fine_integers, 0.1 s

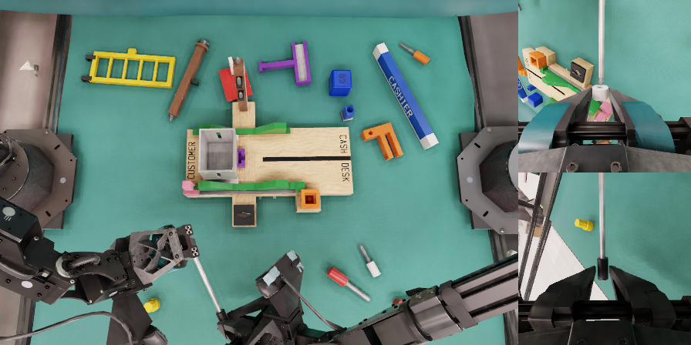R -246 63 63, 4 78 -62, 44 -57 -69, 14. L -126 132 103, 15 -46 -87, -26 83 -49, 20. Camera -130 10 673, 22 0 -98, 0 -100 0
-24555,6275,6347,-22038,-4908,-2918,1427,-12615,13217,10322,-4572,29265,-7632,2006

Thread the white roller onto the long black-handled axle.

-24249,6451,6343,-22055,-4771,-3035,0,-13303,13109,10199,-4520,29349,-7589,0
